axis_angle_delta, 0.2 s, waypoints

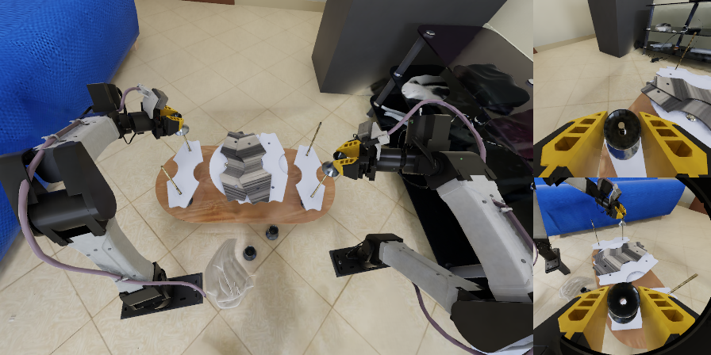R 233 -198 428, 46 78 -42, 86 -51 0, 35. L 500 245 351, 48 -80 -35, -86 -51 -2, 36. Camera -31 75 835, 48 -15 -86, -17 -98 8

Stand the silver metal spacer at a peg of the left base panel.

right position: 0.0 -0.1 -0.1; rotation: -0.09 0.26 -0.96 0.6; gripper: 0.0
left position: -0.4 0.2 -3.9; rotation: -0.93 0.32 -0.19 3.0; gripper: 0.0
